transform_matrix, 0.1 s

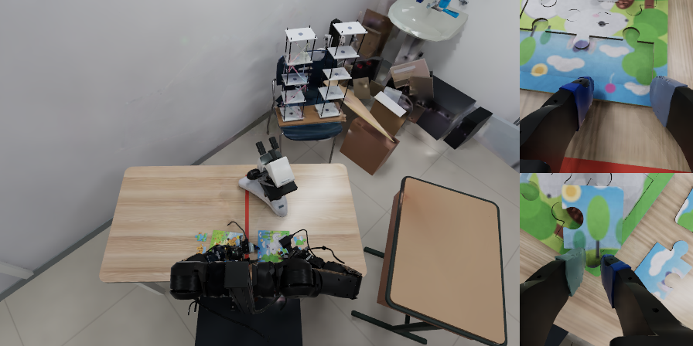R 174 -180 41, 30 18 -94, 54 -84 1, 12. L 191 -52 16, 10 -88 -47, -99 -12 0, 41. Camera -155 -47 1329, 51 -1 -86, 0 -100 1
right matrix: 0.787 0.541 0.297 0.174 0.509 -0.841 0.183 -0.180 0.349 0.007 -0.937 0.041; gripper: 0.012
left matrix: 0.054 -0.993 0.104 0.191 -0.469 -0.117 -0.876 -0.052 0.882 -0.002 -0.472 0.016; gripper: 0.041

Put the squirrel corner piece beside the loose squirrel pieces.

right matrix: 0.863 0.394 0.316 0.144 0.373 -0.919 0.128 -0.203 0.341 0.008 -0.940 0.040; gripper: 0.005
left matrix: 0.054 -0.995 0.083 0.182 -0.555 -0.099 -0.826 -0.033 0.830 -0.001 -0.558 -0.005; gripper: 0.040
